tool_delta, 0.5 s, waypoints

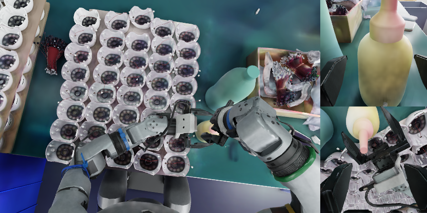R 159 545 71, -17 98 3, -57 -7 -82, 63. L 183 647 75, 99 11 -4, -4 -1 -100, 81. Camera 714, 6 98 21, 100 -6 0

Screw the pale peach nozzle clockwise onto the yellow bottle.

R520486508506515494499 L500500500500500500501
